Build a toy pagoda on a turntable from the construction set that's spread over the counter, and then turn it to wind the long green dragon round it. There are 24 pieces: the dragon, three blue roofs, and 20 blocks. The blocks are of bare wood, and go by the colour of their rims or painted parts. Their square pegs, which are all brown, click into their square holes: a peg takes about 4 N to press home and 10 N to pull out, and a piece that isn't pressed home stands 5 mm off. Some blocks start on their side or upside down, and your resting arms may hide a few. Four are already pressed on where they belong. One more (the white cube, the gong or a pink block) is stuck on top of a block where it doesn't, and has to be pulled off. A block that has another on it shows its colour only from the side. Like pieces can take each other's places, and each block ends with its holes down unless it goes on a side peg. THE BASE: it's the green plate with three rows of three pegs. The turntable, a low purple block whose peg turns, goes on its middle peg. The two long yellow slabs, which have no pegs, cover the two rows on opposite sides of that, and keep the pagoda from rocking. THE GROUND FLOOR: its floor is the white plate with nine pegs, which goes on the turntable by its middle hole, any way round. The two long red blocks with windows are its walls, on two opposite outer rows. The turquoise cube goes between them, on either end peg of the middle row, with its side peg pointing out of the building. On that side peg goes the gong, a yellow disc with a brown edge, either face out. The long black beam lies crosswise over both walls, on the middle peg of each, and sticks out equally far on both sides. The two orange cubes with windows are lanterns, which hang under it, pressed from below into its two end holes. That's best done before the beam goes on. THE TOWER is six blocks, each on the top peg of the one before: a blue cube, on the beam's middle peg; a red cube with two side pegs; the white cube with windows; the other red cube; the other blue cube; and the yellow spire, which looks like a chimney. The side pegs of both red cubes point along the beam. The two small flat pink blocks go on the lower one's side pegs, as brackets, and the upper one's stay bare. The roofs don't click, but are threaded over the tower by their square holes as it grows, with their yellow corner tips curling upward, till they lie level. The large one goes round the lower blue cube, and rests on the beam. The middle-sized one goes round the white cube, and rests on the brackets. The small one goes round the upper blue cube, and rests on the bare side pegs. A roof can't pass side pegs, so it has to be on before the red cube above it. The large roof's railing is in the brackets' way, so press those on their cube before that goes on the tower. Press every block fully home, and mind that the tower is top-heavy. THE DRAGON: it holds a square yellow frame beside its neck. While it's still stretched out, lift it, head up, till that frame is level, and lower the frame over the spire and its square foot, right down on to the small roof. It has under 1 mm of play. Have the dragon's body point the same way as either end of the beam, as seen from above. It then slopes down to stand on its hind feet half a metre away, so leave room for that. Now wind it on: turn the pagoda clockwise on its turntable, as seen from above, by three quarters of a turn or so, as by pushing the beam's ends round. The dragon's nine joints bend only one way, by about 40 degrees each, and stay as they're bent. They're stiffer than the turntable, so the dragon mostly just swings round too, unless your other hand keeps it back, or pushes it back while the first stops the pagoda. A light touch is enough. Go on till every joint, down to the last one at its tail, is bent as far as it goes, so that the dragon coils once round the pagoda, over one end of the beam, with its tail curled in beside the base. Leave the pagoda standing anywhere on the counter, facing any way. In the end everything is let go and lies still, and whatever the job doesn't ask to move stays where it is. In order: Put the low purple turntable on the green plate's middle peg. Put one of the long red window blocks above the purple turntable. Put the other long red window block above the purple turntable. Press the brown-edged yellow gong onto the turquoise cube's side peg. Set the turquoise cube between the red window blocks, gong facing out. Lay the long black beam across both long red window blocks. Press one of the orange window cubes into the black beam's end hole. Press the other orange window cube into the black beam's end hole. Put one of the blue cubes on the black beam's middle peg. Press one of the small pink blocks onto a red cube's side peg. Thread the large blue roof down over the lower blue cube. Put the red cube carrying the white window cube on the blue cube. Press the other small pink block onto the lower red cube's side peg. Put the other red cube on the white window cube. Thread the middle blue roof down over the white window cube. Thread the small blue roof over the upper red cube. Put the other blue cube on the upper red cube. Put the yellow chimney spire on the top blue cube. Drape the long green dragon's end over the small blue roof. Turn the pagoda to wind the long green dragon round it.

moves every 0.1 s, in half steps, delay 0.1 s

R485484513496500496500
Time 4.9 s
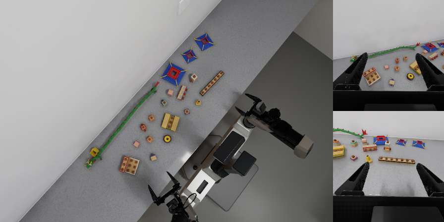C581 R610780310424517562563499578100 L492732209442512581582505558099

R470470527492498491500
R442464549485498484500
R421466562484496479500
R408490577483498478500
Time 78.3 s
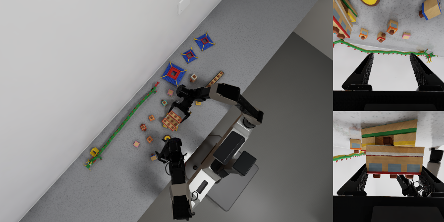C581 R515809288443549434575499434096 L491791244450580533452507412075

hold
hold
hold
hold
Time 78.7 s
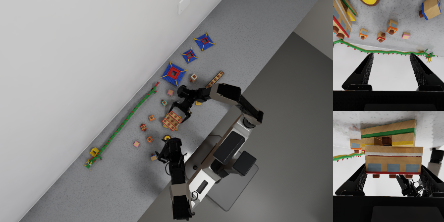C581 R515809288443549434575499434099 L491791244450580533452507412075

L504510502507488483500
L508518503512476465500
L507520505512472460500
L504522504515470460500
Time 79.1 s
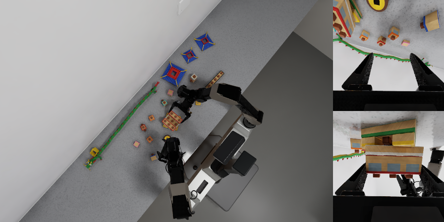C581 R515809288442549435575499434099 L493794245462586534467522408075

R508482512 L503522503514468458500
R517464519 L503524500514468458500
R521446530504496504500 L503522503514468458500
R522440537508492509500 L504522502514468458500
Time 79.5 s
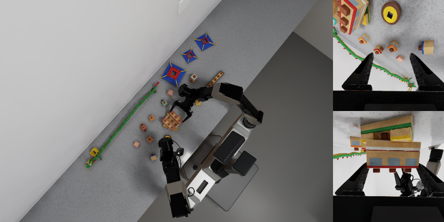C581 R518804290444550434576500435099 L495798246483591538497538408075

R508460533516486515500 L503524500514470458500
R496484522522482518500 L503526500514470458500
R491498514523480520460 L503526500514468458500
R491504511522480518460 L503526500514468458500
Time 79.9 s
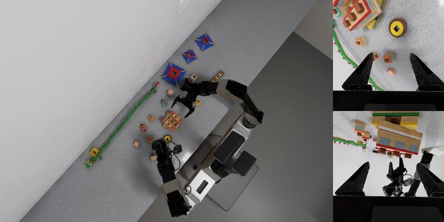C581 R519798294445551434582521447085 L497802248502588547529544415075

R494504508512490511460 L504526499514468458500
R497502505503498503471 L504526499512468457500
R501504504500500500484 L504528499512470457500
R501504504499500499495 L504528499512470460500
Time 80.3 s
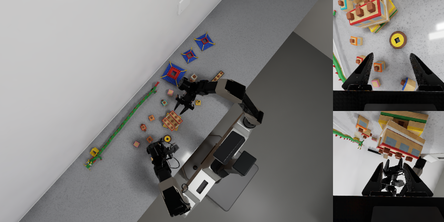C581 R518798295445552434583528452038 L499805249517579559560539430075

R497502508509490508500 L506530498511468458500
R494504511520482517500 L507528499512470457500
R489502515524478521500 L506528498514470458500
R489502515527478521500 L507530496512472460500
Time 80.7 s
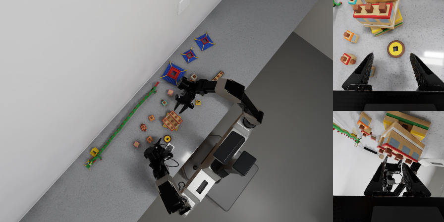C581 R517798296447554435584542466038 L501809250525565572583524450075

R488502516527478521500 L509530495509474462500
R489500515526476523500 L507530496509476465500
R491502516527476524500 L507526496507482472500
R489504518528476523500 L507526493504486475500
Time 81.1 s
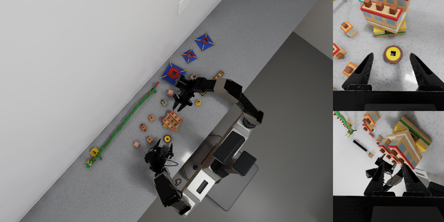C581 R515798299448558437578562492038 L502812251526552581594506466075

R489502518530474524500 L506518495501492486500
R486502518531472526500 L503514495498498494500
R488502519531472526500 L501504499
R488504519532472527500
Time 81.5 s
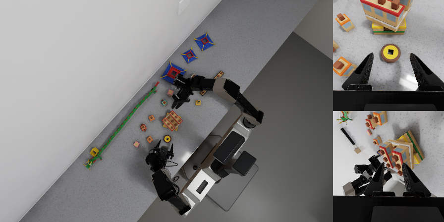C581 R513798302449561440565573519038 L502814250526550582595500469075

R488504519532472527500
R488504519534470529500
R488504519534470529500
R489506521534470529500
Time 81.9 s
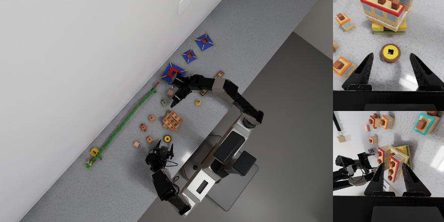C581 R510798305448565445537576554038 L502814250526550582595500469075

R489506521534470529500
R488508519534470529500
R488508519534470529500
R488508519532470530500
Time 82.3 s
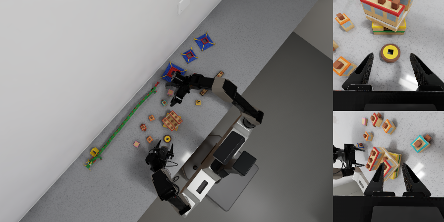C581 R508799308446567449505564577038 L502814250527550582595500469075

R486510520532472530500
R487512522534472529500
R489514518532472527500
R489516518531472526500
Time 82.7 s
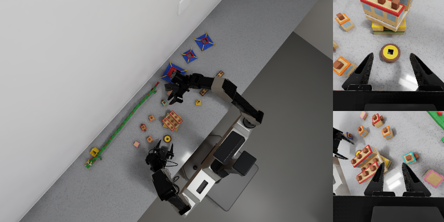C581 R505800312441565453474540588038 L502814250527550582595500469075

R491520516528476523500
R491520516526478523500
R494520514523480520500
R495520512522482518500
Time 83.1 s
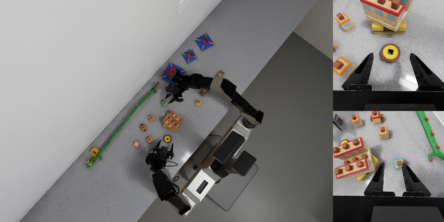C581 R502802315438564455454516587038 L502814250527550582595500469075

R495524512519482515500
R497526511516484515500
R497520508508492509500
R503512503
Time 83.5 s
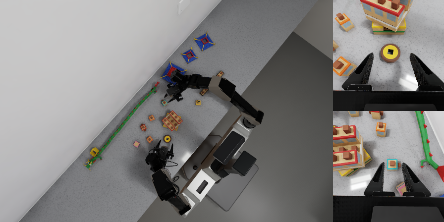C581 R501806317436563456444500583038 L502814250527550582595500469075

R501504501
hold
hold
hold
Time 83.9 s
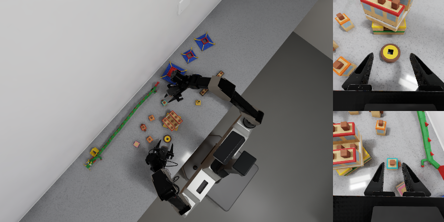C581 R502806317436563456444501583038 L502814250527550582595500469075

R493518498 L501518510499492501500
R485536492501498499500 L503534521496486501500
R482546486 L514546522494494500500
R482546486 L520548520
R484530485 L515538516
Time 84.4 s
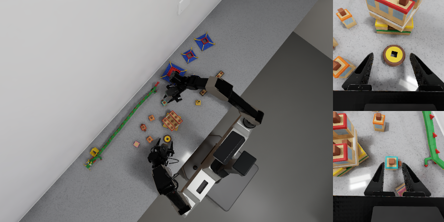C581 R500814316437564456444501583038 L502820254521551583597500476075

R485522486 L510532515
R491512490 L506518510
R495504494 L505510506
R498500494 L503502503
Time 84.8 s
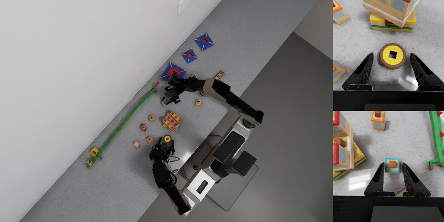C581 R498817315436563456444501583038 L504824255522552582597499475075

R499500496
R499500496
R497500497
R497500497
R499500496
R499502496
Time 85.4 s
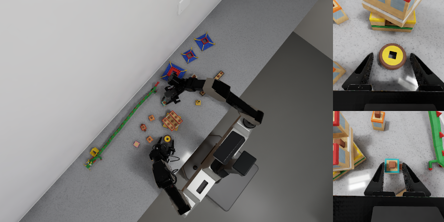C581 R498816315436563456444501583038 L504824256522552582597499475075

R499502496
R499502496
R499502496
R499502496
R496500493
R494500490
R495500488
R496500490
R499502493
R499502496
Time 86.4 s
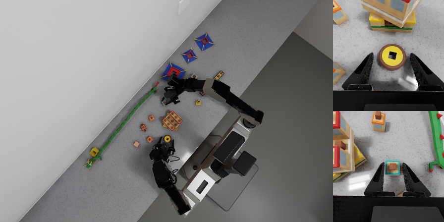C581 R497816314436563456444500583038 L504824256522552582597499475075

R499502496
R499502496
R499502496
R499502496
R499502496
R499502496
R498502494
R499502496
R499502496
R499502496500498500462 L500502500500498500460
R499502496500498500462 L500500500500498500460
R499502496500500500477 L503502497500500500460
R499502496499500499488 L503502497500500500460
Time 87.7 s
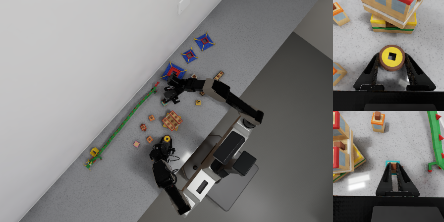C581 R497816315436563456444500583013 L503823257521551583597500476051

R500502494499500499488 L503502497499500499460
R499502496500500500488 L503502497499500499460
R500482494 L501482499
R499460496 L501462499
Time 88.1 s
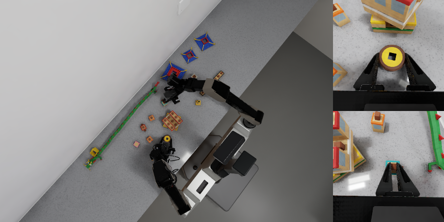C581 R497816315436563456444500583013 L504823256521552583597500476051

R498444494 L500444500
R495436497 L497434505
R496460496 L498452504
R498484494 L498472504
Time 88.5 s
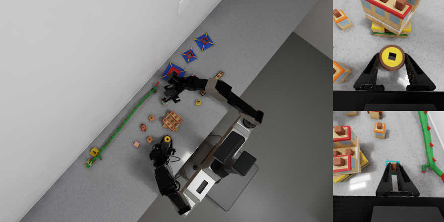C581 R497807315436563456444500583013 L504816256521553582597499476051

R499500493 L500490500
R499504493
R500504494
R500504494
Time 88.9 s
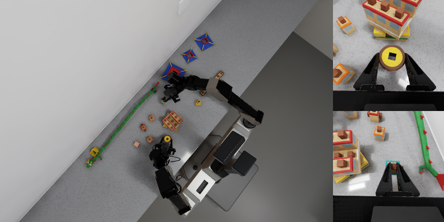C581 R497806315435563456444500583013 L504814256521552583597500476051

R500502494
R500502494
R500502494
R500500494
R500500494
R500502494
R499502496
R499500496
R506474498489502497490 L508476503506488500490
R514450498479506495490 L516452509513478502490
R520412501469512495490 L535428515520474504490
R525386507461516495490 L540416521524472506490
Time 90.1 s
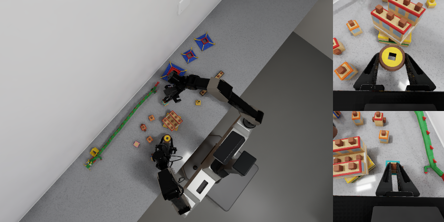C581 R499799312437559450447515584013 L504807258506547588600501493051

R529370506458518495490 L546408534527470506490
R533370500455516492490 L551408545527468506490
R538374485452512489490 L557410573531464507490
R538378480454512487490 L558410598535462506490
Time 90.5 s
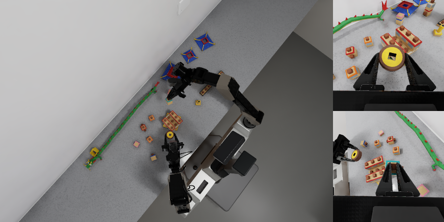C581 R506774312435545439459547578013 L508791266475532591597506525051

R545386463454508487490 L559432611531466505490
R550392450455504489490 L554456612522470504490
R551426434457498485490 L544482592515478502490
R547458423458492483490 L535494573510486502490
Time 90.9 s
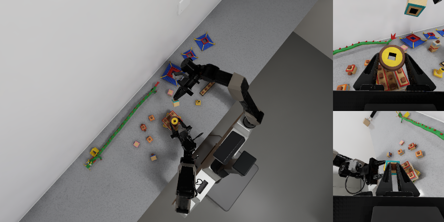C581 R515753304435530430469574560013 L514777286451512587587501549051

R537504430467486484490 L525498552506488500490
R527536446475484484490 L521492545506490500490
R518550463483488483490 L520486522504494502490
R515550468487490485490 L520482504
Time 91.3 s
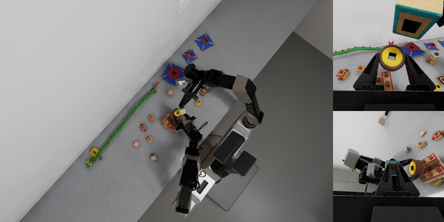C581 R521757294444522420473586543013 L517775293445508583583499556051

R508528479492492491490 L514490498
R503510489496496496490 L507492499
R500500494 L503496500
R500496494
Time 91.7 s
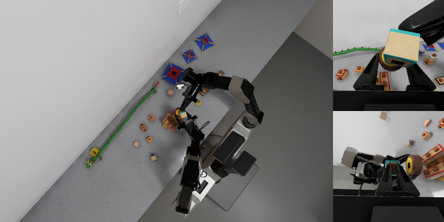C581 R522761292447522418476589539013 L519774293445509583583499556051

R500496494
R500498494
R500498494
R500498494
R502498496
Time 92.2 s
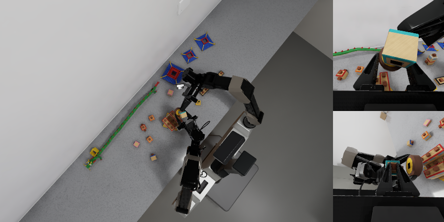C581 R522761291447521418476589538013 L519774293445509583583500555051

hold
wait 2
L506500495
L512498492499502499490
L513494491
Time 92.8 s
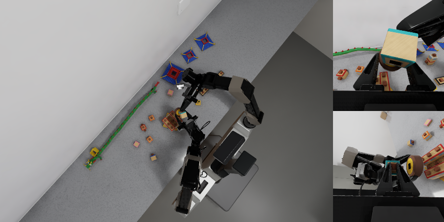C581 R522761291447521418476589538013 L520774293445509583583500555051

L512488489
L506492492
L504496496
hold
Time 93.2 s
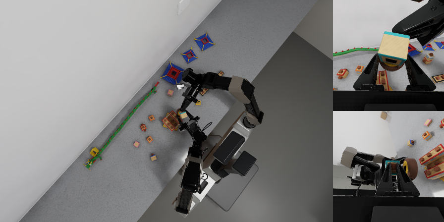C581 R522761291447521418476589538013 L522772292445509583584500555051

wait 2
L500498497
L500496494
L500490494
L502488496
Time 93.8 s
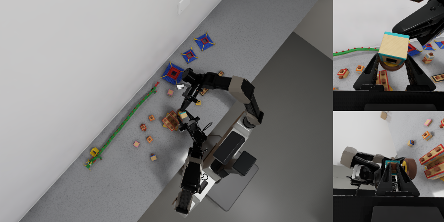C581 R522761291447521418476589538013 L522772291446509583584500555051

L505490493
L507492493
L507494499
R498502504 L505492506
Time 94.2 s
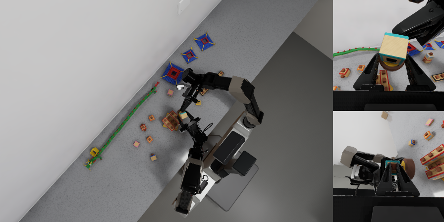C581 R522760290448520417476589537013 L523771290445510583584501555051

R497504503 L498494504
L494494502
L493496498
L495498494
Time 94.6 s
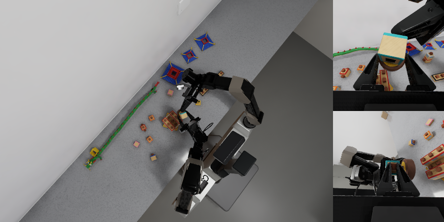C581 R522760290448521417476589538013 L523771290445510583584501555051

L499496499
L501494501
L500496503
hold
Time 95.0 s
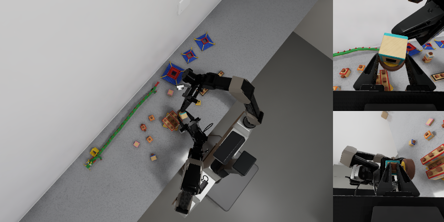C581 R522760290448521417476589537013 L522771290445510583584501555051

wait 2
L496496498503496497490
L493496495504494496490
L500498494503496497490
R503496500 L504500496
R503496500 L506500500
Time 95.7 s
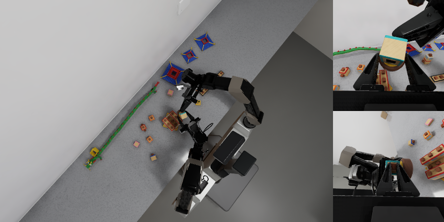C581 R522761290448521417476589537013 L522770289444510582583498556051

L505500506
L501498507
L497496505
L499498501
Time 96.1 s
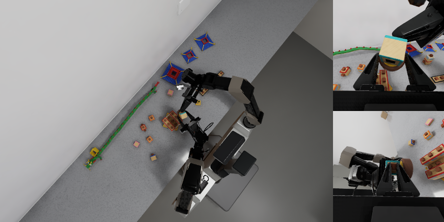C581 R522761290448521417476590538013 L522770290443510582582499557051

L501500499
hold
hold
hold
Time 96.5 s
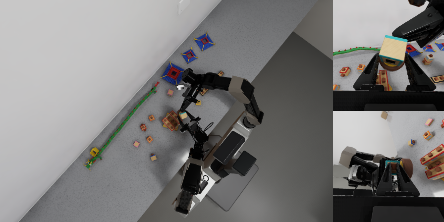C581 R522761290448521417476589538013 L522770290443510582582498557051

hold
R495508507501502499490 L501486499504500496490
R492516515503504497490 L503474497507500493490
R489524521504504496490 L503466495509500495490
R486532526505506493490 L503458495512502495490
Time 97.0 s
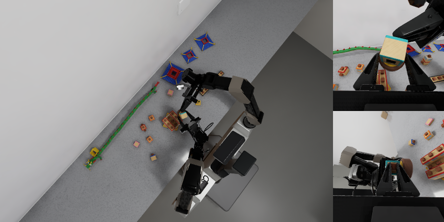C581 R522760290449521417476590537013 L523769290444510582582496557051

R486532526505508493490 L504460496512502495490
R489532526506508495490 L504464496509500495490
R489532526507508496490 L504468496510500496490
R489532526507508496490 L506466498510500496490
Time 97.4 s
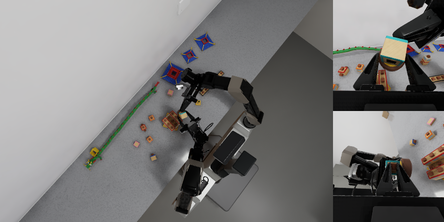C581 R521760290449520416476590536013 L522769289444511582582495556051

R492514518506506500490 L504490496501500499490
R497494511501502504490 L503514497496500501490
R498492510 L503514497494500502490
R500492508501502504490 L504514499
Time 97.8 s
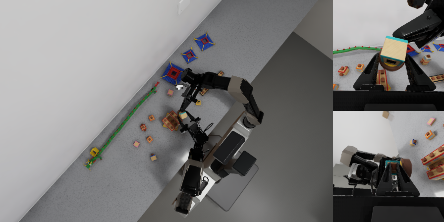C581 R521760290449520416476590536013 L522769289444511582582496556051

R500494508 L503512500
R500496508 L501510499
R497498508 L503510497
R497498508 L503508497
R497498508 L503508497
R497498508 L503508497
R497498508 L501508499
R497498508 L501508499
R497498508 L501508499
R497498508 L503508497
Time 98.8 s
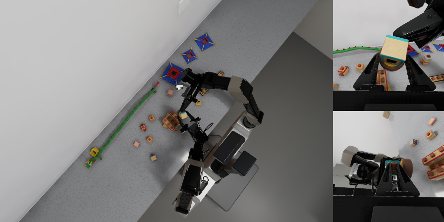C581 R521760290449519416475590535013 L522769289444511582582495557051

R498498507 L504508499
R498498507 L504508499
R498500507 L504508499
R496510514503504497490 L503492497499498499490
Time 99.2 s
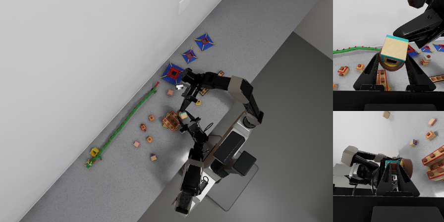C581 R521760290449519416475590535013 L522769289444510582582495557051

R492520521506506495490 L504476496503496497490
R490528525507508493490 L506460495507496496490
R487540530508510491490 L505448493512494495490
R487538530509510492490 L505454493512496495490
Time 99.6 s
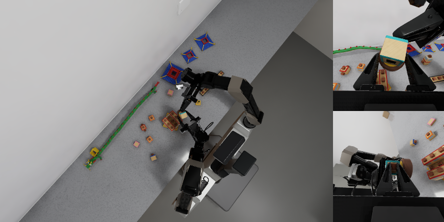C581 R521759290450520416475590536013 L522768289442513581581497559051

R487538530509510492490 L505458493513498497490
R488540529509510492490 L505460493513500497490
R488540529509510492490 L506462495512500495490
R495520521504506496490 L503488495501498499490
